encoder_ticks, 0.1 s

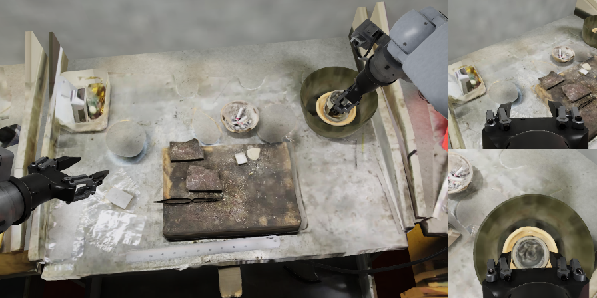R joints -143 -72 51 38 101 -23 -52, 705 -265 55, 21 24 -95, 75 -66 0, 62. L joints 111 2 -71 -124 -94 36 -13, 487 252 202, 63 -33 -71, -46 -89 0, 64. Camera 147 -10 864, 48 2 -87, -2 -100 -4
422,1227,2627,2477,3196,1787,1454,62,3310,2071,1238,640,982,2459,1902,64

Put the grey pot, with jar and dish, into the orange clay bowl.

423,1228,2628,2480,3197,1788,1457,26,3310,2071,1238,640,982,2459,1902,64
